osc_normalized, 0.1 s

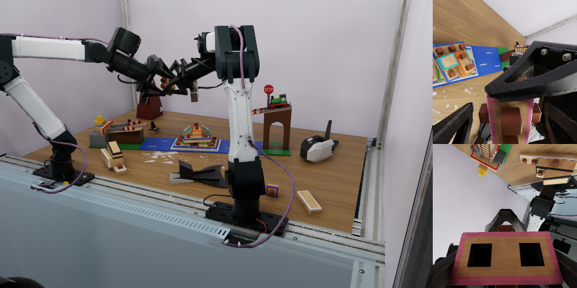R 266 78 253, -27 85 -45, -79 -47 -40, 63. L 268 73 252, 61 -63 -48, -3 -63 78, 71. Camera -722 -550 503, 85 38 -37, 41 -91 0

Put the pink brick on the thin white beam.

[0.000, 0.000, 0.000, 0.000, 0.000, 0.000, -0.12, 0.000, 0.000, 0.000, 0.000, 0.000, 0.000, 0.08]
